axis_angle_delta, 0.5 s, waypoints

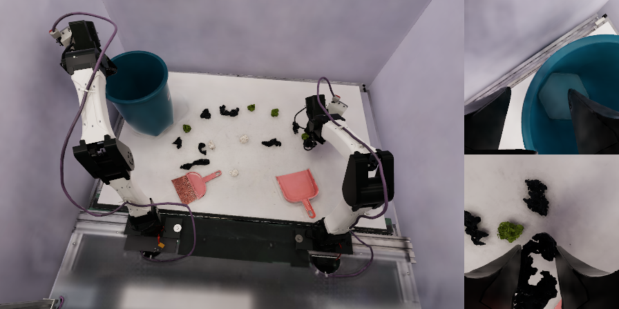R 398 -294 95, 49 -45 -75, -64 -77 3, 36. L 412 514 320, 49 62 -62, 82 -57 8, 66. Camera -161 19 947, 46 3 -89, 8 -100 1

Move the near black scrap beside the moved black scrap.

right position: -4.7 14.0 -1.4; rotation: 0.26 0.29 0.92 21.7; gripper: 3.4
left rotation: 0.14 -0.24 -0.96 0.1; gripper: 6.6
